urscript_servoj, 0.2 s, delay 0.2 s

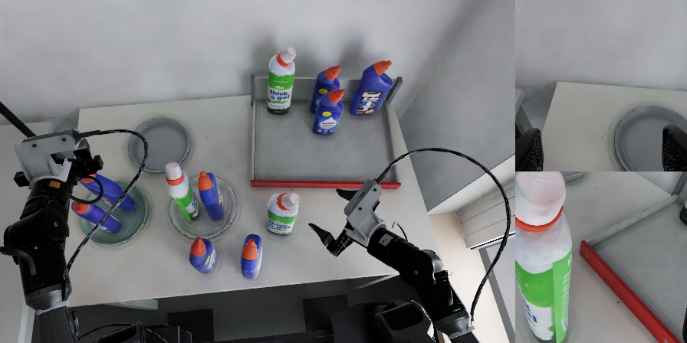R joints 12 49 -32 46 32 -63, 229 -157 225, 63 55 -55, 70 -71 10, 93. L joints 15 63 -65 -19 31 16, 355 353 346, 87 14 -47, 16 -99 0, 65. Camera 18 12 974, 39 -3 -92, -8 -100 0
servoj([0.2171, 0.8619, -0.5655, 0.7968, 0.5642, -1.1000]) # right
rq_move(2) # right
servoj([0.2680, 1.1082, -1.1351, -0.3321, 0.5493, 0.2753]) # left
rq_move(78) # left

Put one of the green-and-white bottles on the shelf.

servoj([0.2294, 0.8814, -0.5498, 0.8743, 0.6722, -1.1413]) # right
rq_move(0) # right
rq_move(74) # left
